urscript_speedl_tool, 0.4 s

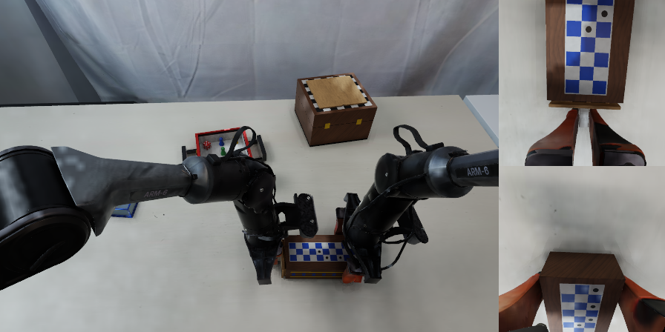R 165 564 293, -17 99 -1, 1 -1 -100, 70. L 25 566 296, 17 99 0, -1 0 -100, 10. Camera 592, -2 73 68, 100 3 0

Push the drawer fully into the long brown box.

speedl(in_tool([0.000, 0.000, -0.002, 0.00, 0.00, 0.01]), a=5) # right
rq_move(180) # right
speedl(in_tool([0.012, 0.000, 0.002, 0.00, 0.00, 0.00]), a=5) # left
rq_move(255) # left
